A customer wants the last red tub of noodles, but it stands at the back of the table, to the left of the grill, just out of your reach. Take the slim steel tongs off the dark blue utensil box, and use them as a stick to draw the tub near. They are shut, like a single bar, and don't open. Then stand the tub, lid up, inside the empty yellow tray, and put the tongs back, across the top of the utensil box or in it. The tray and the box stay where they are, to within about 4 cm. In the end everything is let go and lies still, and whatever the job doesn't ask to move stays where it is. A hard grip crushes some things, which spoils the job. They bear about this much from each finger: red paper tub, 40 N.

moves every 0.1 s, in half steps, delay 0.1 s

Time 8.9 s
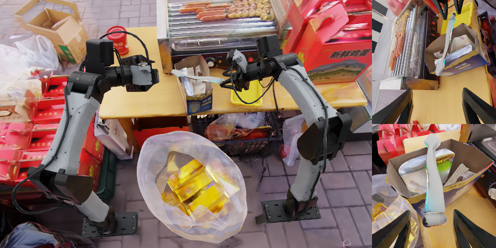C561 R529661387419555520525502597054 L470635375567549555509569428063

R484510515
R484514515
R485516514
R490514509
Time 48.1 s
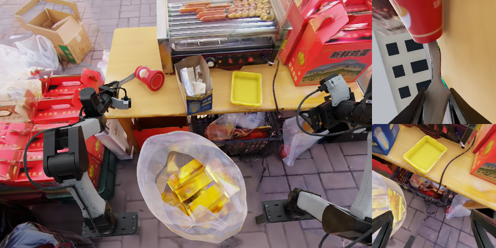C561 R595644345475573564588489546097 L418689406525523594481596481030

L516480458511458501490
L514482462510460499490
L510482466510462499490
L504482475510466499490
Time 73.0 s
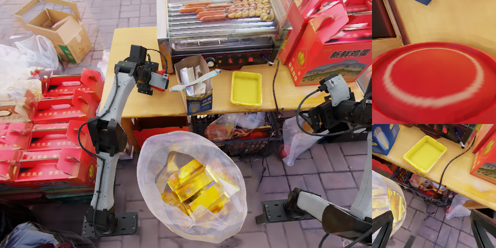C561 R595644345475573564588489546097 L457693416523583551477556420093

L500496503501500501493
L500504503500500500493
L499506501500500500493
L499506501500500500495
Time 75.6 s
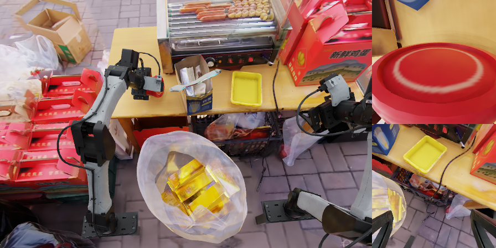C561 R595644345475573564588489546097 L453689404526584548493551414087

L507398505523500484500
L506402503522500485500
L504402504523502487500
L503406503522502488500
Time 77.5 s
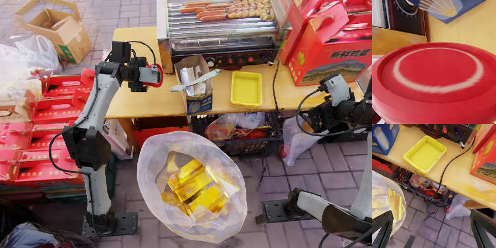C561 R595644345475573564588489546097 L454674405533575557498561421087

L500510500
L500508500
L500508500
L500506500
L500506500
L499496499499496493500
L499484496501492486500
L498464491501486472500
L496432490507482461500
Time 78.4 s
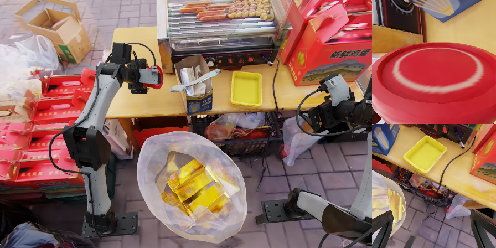C561 R595644345475573564588489546097 L454677404533577555501558419087

L499396487513478452500
L503368489519476447500
L509362489522478444500
L513372488519478444500
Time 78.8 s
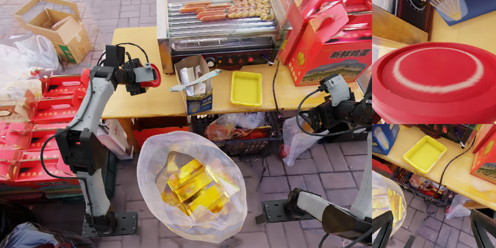C561 R595644345475573564588489546097 L452672402538571559522555420087

L517386489517480444500
L520392490515480445500
L527392491517480447500
L532386490517478447500
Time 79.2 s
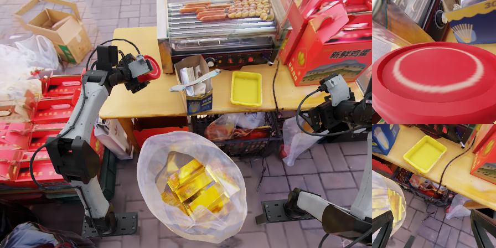C561 R595644345475573564588489546097 L453663400544560566545549425087

L542378489519478444500
L550374487521476443500
L569374486521478443500
L577374486522476444500
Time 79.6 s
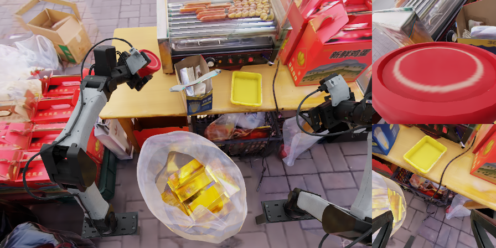C561 R595644345475573564588489546097 L457655399547549573565537433087

L577378489522474447500
L573384490521472449500
L570388490521474451500
L568390489520476454500
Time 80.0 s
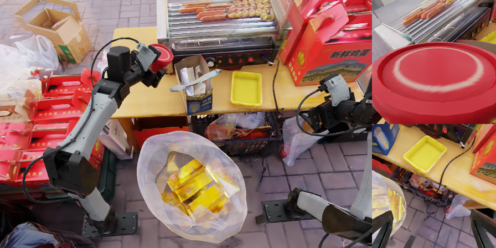C561 R595644345475573564588489546097 L471647397549538578577523441087

L572396483520480460500
L573400479520484463500
L565406482520486468500
L566412483520490471500
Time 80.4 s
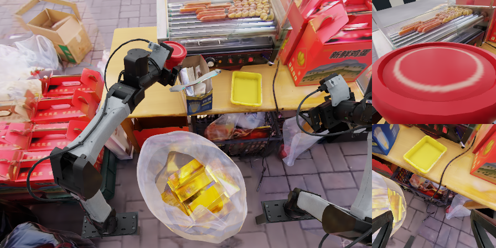C561 R595644345475573564588489546097 L484642394549531582583511446087

L567416485519494477500
L576420485521496478500
L586426487519500480500
L591440490516502482500
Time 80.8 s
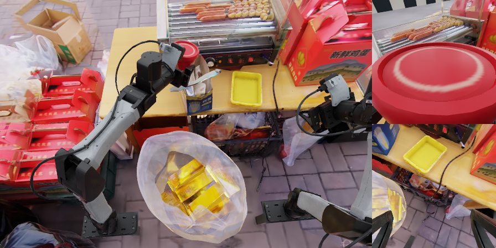C561 R595644345475573564588489546097 L495637390551526582584506446087

L592454491513504485500
L591458490512504486500
L591456487513504488500
L591454484512504486500
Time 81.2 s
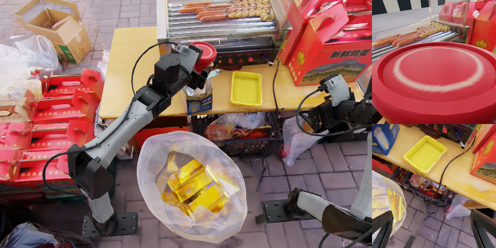C561 R595644345475573564588489546097 L510637386556524579581504442087

L564454490513502488500
L564460490510502488500
L567464490509502489500
L586462487510504488500
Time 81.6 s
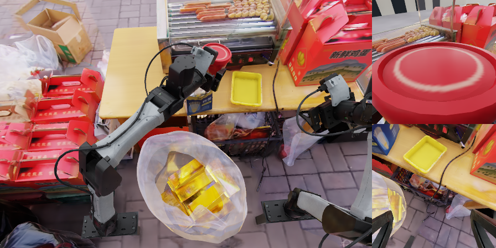C561 R595644345475573564588489546097 L521635384560521577579503438087

L569470486508504490500
L570480485506504492500
L571486489503502492500
L575484491505502490500
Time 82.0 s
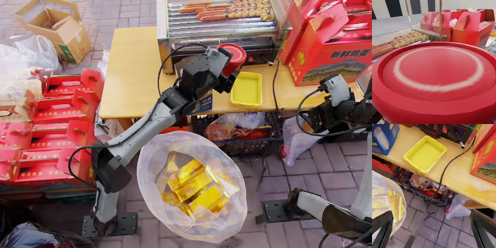C561 R595644345475573564588489546098 L532634381564518575576502435087

L585500490503504492500
L587514491505506493500
L568512497503502494500
L559524508503500494500
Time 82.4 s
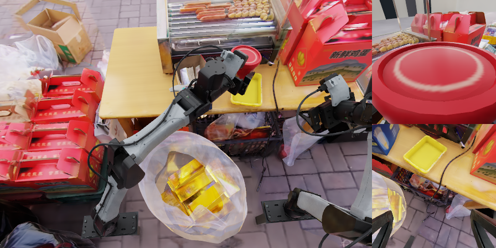C561 R595644345475573564588489546098 L545637380568517572573501431087

L556528514505500493500
L546518515506498492500
L544528519508498490500
L541532524510498488500
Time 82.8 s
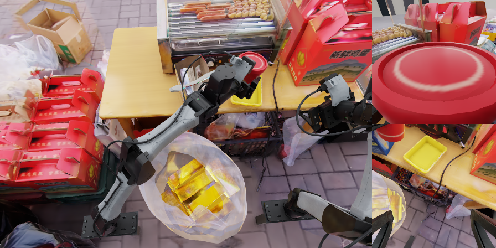C561 R595644345475573564588489546098 L552647382568520570572501430087

L540522526512498484500
L537526531514498482500
L532526538514498482500
L528520539515498481500
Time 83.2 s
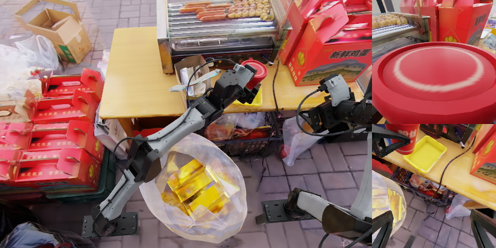C561 R595644345475573564588489546098 L557660386568522570572501430087

L523498531515498481500
L517488528516498482500
L513478529516498482500
L512472527516498479500
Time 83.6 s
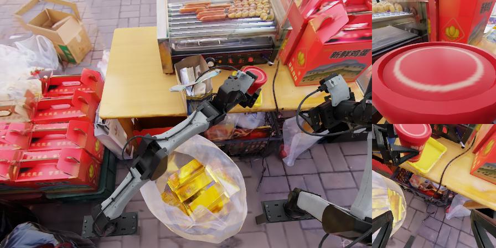C561 R595644345475573564588489546098 L560669389568521570572501430087

L509478527515498484500
L509484524513498485500
L509482522512498486500
L509480519512498486500
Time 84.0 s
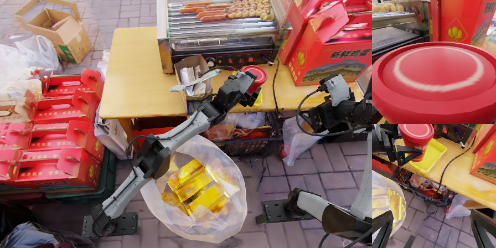C561 R595644345475573564588489546098 L561672392568519571572501431087

L508478517512500486500
L506480516512498486500
L505482517512498486500
L505476514512500486500
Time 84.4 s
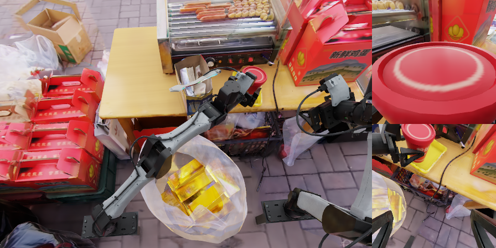C561 R595644345475573564588489546098 L562674393568518571572501431087

L504470513512500486500
L502464511512500486500
L504460510512500486500
L505460509512500486500
